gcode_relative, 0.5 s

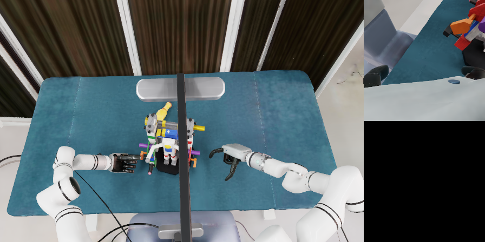R 360 -166 125, -42 69 -59, 89 44 -13, 104, tips -15 69 143, -23 160 147, -24 69 86, -40 74 74, -55 78 62. L 430 138 110, 2 -98 20, 37 -18 -91, 99, tips -10 68 142, 0 157 149, 10 72 83, 28 75 80, 45 79 71. Camera -43 0 1238, 49 -2 -87, -6 -100 -1

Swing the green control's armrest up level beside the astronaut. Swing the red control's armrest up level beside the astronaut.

T1 G91 G1 X-5.1 Y25.1 Z-27.2 A13.7 B12.5 C-8.2 S105.9
T2 G91 G1 X1.1 Y0.3 Z0.1 A0.0 B0.0 C0.0 S106.0
